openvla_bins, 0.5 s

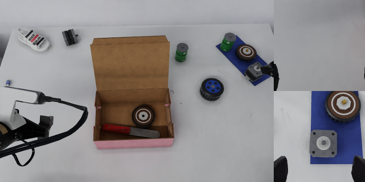R 401 -76 715, -23 -1 97, 87 -46 20, 64. L -255 68 586, 7 -14 99, 99 14 -5, 88. Camera 706, -2 -49 -87

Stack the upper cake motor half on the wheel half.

130 133 138 129 125 124 181 128 128 128 128 128 128 255
